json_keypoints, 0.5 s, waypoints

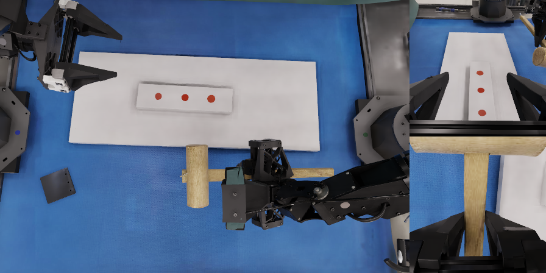R -94 -96 94, 25 41 -88, 95 7 30, 18. L 104 149 193, -7 -98 -17, -100 6 3, 65. Camera -138 -2 666, 20 -3 -98, 1 -100 4
{"right": {"points": [-123.2, -144.7, 199.5, -111.7, -97.4, 88.2, -75.6, -94.8, 99.5]}, "left": {"points": [112.3, 266.6, 214.0, 61.9, 151.3, 194.5, 146.7, 145.9, 192.2]}}

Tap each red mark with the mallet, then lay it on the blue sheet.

{"right": {"points": [-114.6, -139.4, 162.7, -125.8, -90.4, 53.2, -105.8, -89.6, 53.3]}, "left": {"points": [112.6, 266.4, 213.6, 61.9, 151.2, 194.2, 147.5, 145.8, 191.8]}}
